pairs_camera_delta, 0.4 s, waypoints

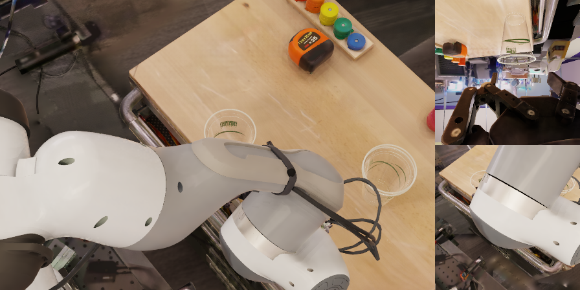R 43 13 1187, -28 -53 80, -95 29 -14, 87. Camera 1231, 0 -43 -90

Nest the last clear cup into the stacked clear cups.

position x=-11 y=+2 z=+77 rotation rx=-0.6 ry=-0.3 rz=-0.2 grip=-1
